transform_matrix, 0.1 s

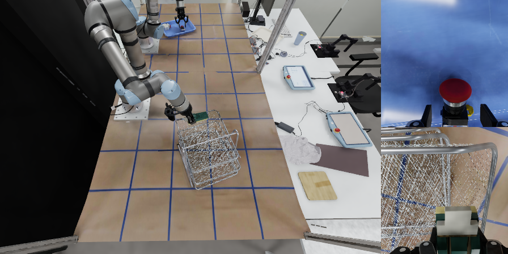R 442 -612 201, 32 10 -94, -30 96 0, 46. L 351 620 41, 7 -34 -94, 98 21 0, 60. Camera 431 -1117 1005, 0 49 -87, 100 -1 -1
right matrix: -0.899 -0.296 0.324 0.442 -0.279 0.955 0.099 -0.612 -0.339 -0.001 -0.941 0.201; gripper: 0.046
left matrix: -0.195 0.978 0.071 0.351 0.919 0.207 -0.337 0.620 -0.344 0.000 -0.939 0.041; gripper: 0.060

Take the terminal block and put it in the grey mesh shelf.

right matrix: -0.899 -0.296 0.323 0.442 -0.279 0.955 0.100 -0.611 -0.338 0.000 -0.941 0.182; gripper: 0.006
left matrix: -0.195 0.978 0.071 0.350 0.919 0.207 -0.336 0.620 -0.344 0.000 -0.939 0.026; gripper: 0.043
